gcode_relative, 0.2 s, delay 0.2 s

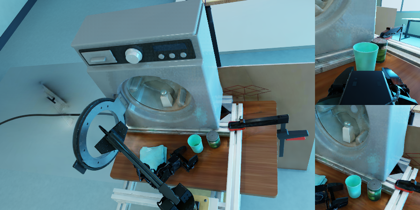R 208 28 29, 81 -56 -16, -57 -82 2, 49. Camera -197 -253 927, 52 39 -76, 23 -92 -31

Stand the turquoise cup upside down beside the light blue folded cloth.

G4 P0
